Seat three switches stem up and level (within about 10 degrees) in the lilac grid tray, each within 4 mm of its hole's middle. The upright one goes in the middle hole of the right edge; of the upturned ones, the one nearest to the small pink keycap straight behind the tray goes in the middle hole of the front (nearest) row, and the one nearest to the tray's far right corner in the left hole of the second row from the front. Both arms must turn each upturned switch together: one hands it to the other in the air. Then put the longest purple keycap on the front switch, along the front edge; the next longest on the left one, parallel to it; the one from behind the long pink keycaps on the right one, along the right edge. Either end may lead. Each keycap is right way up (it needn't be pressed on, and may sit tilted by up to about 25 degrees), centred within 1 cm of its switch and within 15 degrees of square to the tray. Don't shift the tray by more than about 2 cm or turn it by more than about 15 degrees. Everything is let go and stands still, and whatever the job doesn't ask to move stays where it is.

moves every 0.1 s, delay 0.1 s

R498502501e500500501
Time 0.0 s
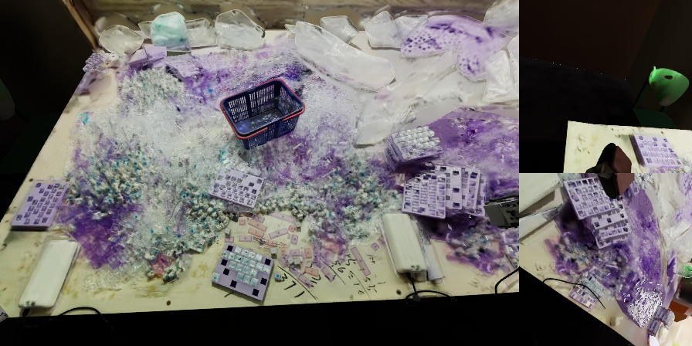C558 R619587287498534594600499502117e625584180 L374599260494583555578538450122e362569144

R492507505498498501500e499501504
R483514510495495502500e498502507
R475520514493493502500e496502511
R467525517491491503500e495503515
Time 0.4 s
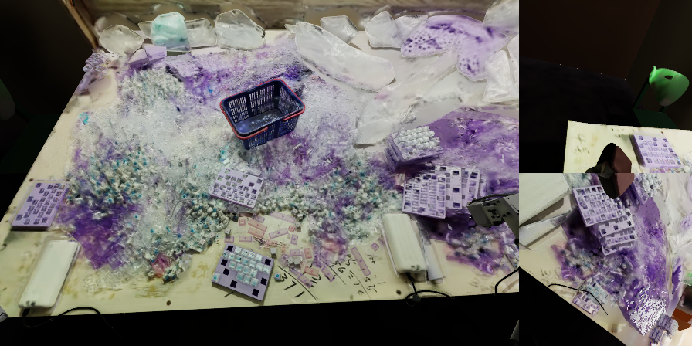C558 R613592290493539592600501508117e624585183 L374599260494583555578538450122e362569144

R459530518490489504500e494503518
R452532519489487504500e493503521
R445533518488485504500e492503524
R439533517488484505500e491502526
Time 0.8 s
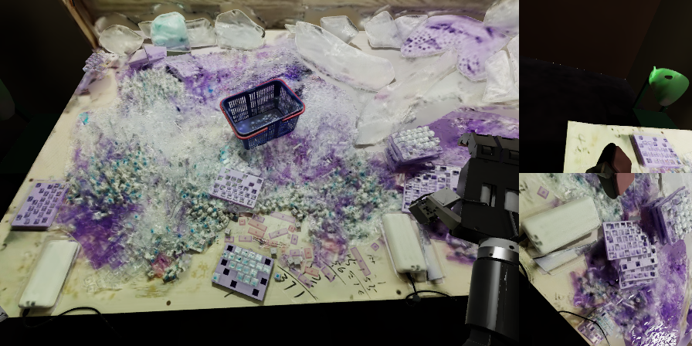C558 R594606297474553581596509525117e621586191 L374599260494583555578538450122e362569144

R435532514488483504500e490502528
R431530510488481504500e490501529
R428528506488480505500e490499530
R428524502488480505500e490498532
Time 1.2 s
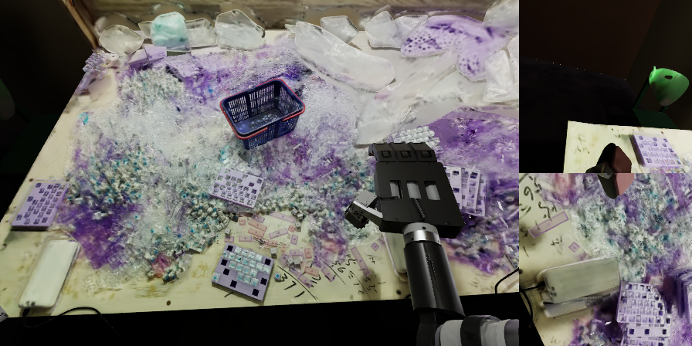C558 R563621301450565558585522548117e616587203 L374599260494583555578538450122e362569144

R429519498489479504500e489497532
R431515494490480504500e489495532
R435512491490481505500e489494532
R439508488491481505500e490493530
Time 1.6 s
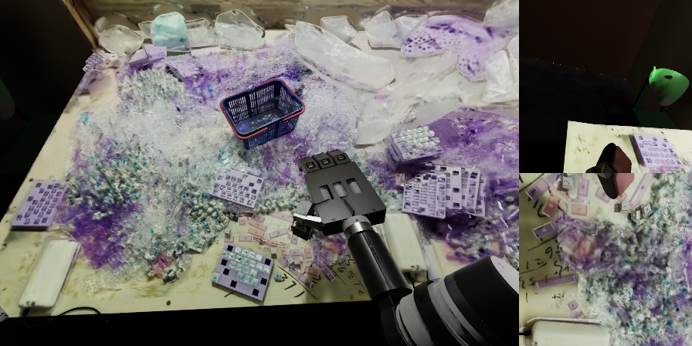C558 R532630298432569526564538567117e611585216 L374599260494583555578538450122e362569144

R444504486492482504500e490492529
R449500485492483504500e490491528
R454498485493484504500e491491526
R460496486494486504500e492491523
